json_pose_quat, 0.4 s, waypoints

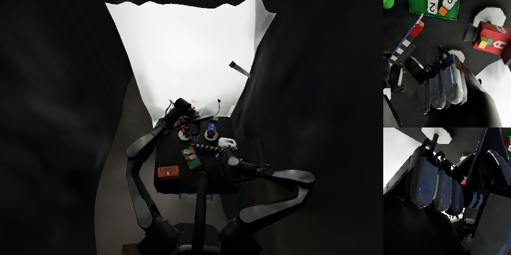R 387 -112 120, 9 64 -76, -98 20 6, 3, tips 34 84 62, 34 56 67, 21 72 4, 37 72 -9, 51 70 -22. L 427 11 232, -70 -50 -51, 68 -23 -70, 26, tips 27 -99 81, 26 -46 83, 14 -73 20, 29 -74 7, 44 -78 -6. Camera -118 18 1182, 54 2 -84, 1 -100 -1
{"right": {"position": [0.387, -0.112, 0.120], "rotation": [0.250, -0.585, 0.734, 0.238], "gripper": 0.003, "thumb": [0.034, 0.084, 0.062], "index": [0.034, 0.056, 0.067], "middle": [0.021, 0.072, 0.004], "ring": [0.037, 0.072, -0.009], "little": [0.051, 0.070, -0.022]}, "left": {"position": [0.427, 0.011, 0.232], "rotation": [0.081, -0.616, -0.614, 0.487], "gripper": 0.026, "thumb": [0.027, -0.099, 0.081], "index": [0.026, -0.046, 0.083], "middle": [0.014, -0.073, 0.020], "ring": [0.029, -0.074, 0.007], "little": [0.044, -0.078, -0.006]}}

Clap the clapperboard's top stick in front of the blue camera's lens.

{"right": {"position": [0.387, -0.112, 0.121], "gripper": 0.000, "middle": [0.020, 0.072, 0.004]}, "left": {"position": [0.427, 0.007, 0.232], "rotation": [0.097, -0.604, -0.613, 0.500], "gripper": 0.032, "thumb": [0.027, -0.098, 0.081], "index": [0.026, -0.047, 0.083]}}
